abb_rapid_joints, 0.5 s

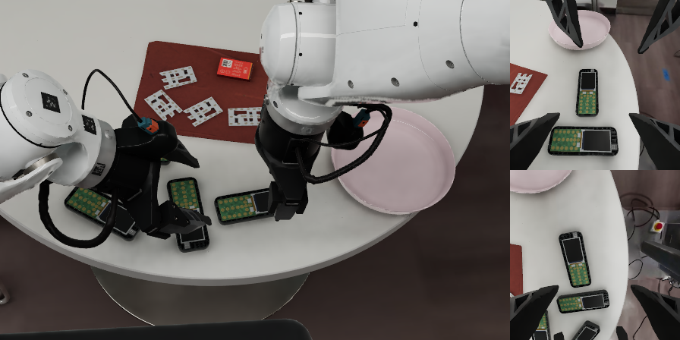R joints 30 -71 -62 -92 -108 -24 -36, 429 -124 121, 0 8 -100, -100 2 0, 73. L joints 35 -51 -14 -90 -38 30 -35, 435 -40 97, 12 -69 -71, -99 -16 -1, 72. Camera -1 -16 853, 52 -11 -85, -7 -99 8
T_ROB_R: MoveAbsJ [30.0,-70.9,-62.3,-92.1,-108.0,-23.9,-35.6], vmax, fine, tool0;
T_ROB_R: g_MoveTo 72.6;
T_ROB_L: MoveAbsJ [35.2,-50.8,-14.3,-90.3,-38.3,29.8,-34.7], vmax, fine, tool0;
T_ROB_L: g_MoveTo 72.4;

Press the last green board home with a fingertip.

Stop;
